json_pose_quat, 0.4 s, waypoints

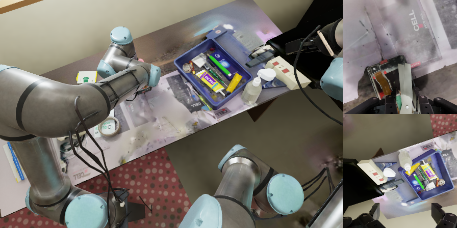R 375 -373 433, 48 -2 -88, 1 100 -2, 87. L 584 171 20, -1 0 -100, 4 100 0, 31. Camera -12 35 957, 39 -2 -92, -10 -100 -2
{"right": {"position": [0.375, -0.373, 0.433], "rotation": [0.249, 0.001, 0.969, -0.010], "gripper": 0.087}, "left": {"position": [0.584, 0.171, 0.020], "rotation": [0.003, -0.022, -1.000, 0.000], "gripper": 0.031}}

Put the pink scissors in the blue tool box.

{"left": {"gripper": 0.000}}
